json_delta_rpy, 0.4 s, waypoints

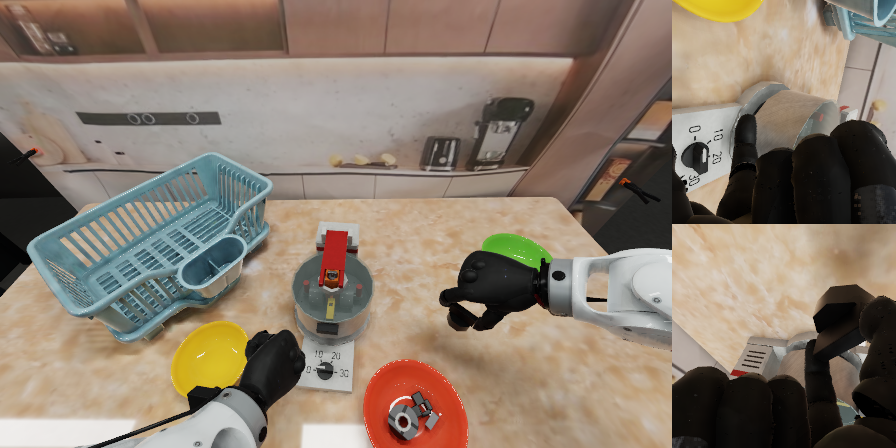R 415 -235 140, -16 14 -98, -74 -67 2, 43, tips -12 -126 189, -11 -173 188, -10 -141 106, 3 -138 95, 18 -131 88. L 331 116 113, 20 35 -92, 87 -50 0, 64, tips -25 116 187, -20 195 186, -14 141 92, 4 140 85, 17 139 82. Camera 170 -9 615, 70 1 -71, 1 -100 0

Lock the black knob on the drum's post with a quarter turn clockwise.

{"right": {"position": {"x": 45.4, "y": 133.8, "z": 51.5}, "rotation": {"roll": 0.1, "pitch": 0.3, "yaw": 22.1}, "grip": 0.26, "thumb": {"thumb_x": -0.2, "thumb_y": -0.2, "thumb_z": 0.0}, "index": {"index_x": 0.0, "index_y": -0.1, "index_z": 0.0}, "little": {"little_x": -0.1, "little_y": -0.1, "little_z": -0.1}}, "left": {"rotation": {"roll": 0.1, "pitch": 0.0, "yaw": -0.1}, "grip": 0.72, "thumb": {"thumb_x": 0.7, "thumb_y": 0.4, "thumb_z": 0.0}, "index": {"index_x": 0.7, "index_y": -0.7, "index_z": -0.1}, "middle": {"middle_x": -0.1, "middle_y": 0.1, "middle_z": -0.1}}}
